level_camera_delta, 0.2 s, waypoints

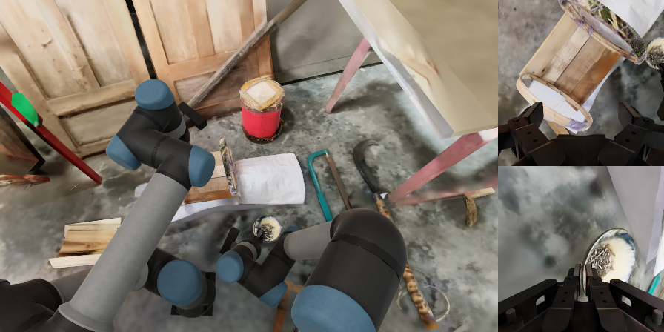R 18 1045 333, 31 80 51, 42 -60 68, 5. L -202 737 490, 5 100 9, 73 3 -69, 85. Camera 1087, -2 85 53, 100 2 0

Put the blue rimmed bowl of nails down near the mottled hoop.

R500508498499500499523 L500500500
